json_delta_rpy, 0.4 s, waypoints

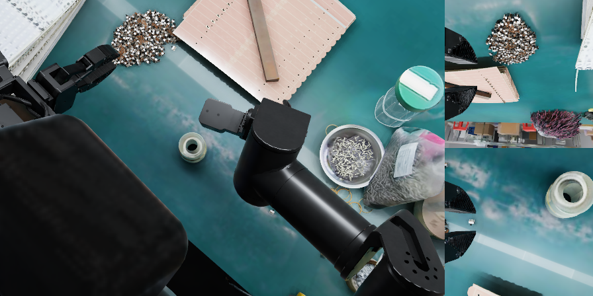R 324 -40 51, 0 1 -100, 95 32 0, 24. L 258 297 145, 86 -7 -50, 50 -4 87, 30. Camera 133 -92 1158, 13 11 -99, 65 -76 0

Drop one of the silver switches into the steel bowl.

{"right": {"position": {"x": 5.1, "y": -11.4, "z": -15.1}, "rotation": {"roll": -0.1, "pitch": 0.2, "yaw": -1.1}, "grip": 0.20}, "left": {"position": {"x": -0.1, "y": 0.0, "z": -0.2}, "grip": 0.28}}
